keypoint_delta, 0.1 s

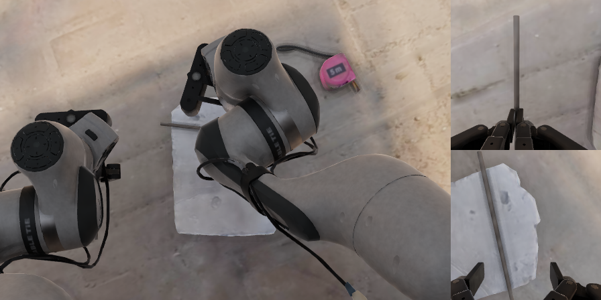R 29 1055 239, 0 100 -1, 29 1 96, 83. L -253 1066 115, -2 100 -1, 100 3 6, 7. Camera 1180, 0 99 16, 100 0 0

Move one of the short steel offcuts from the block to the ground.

R469506479516500504488498501 L486546497499498500512500502
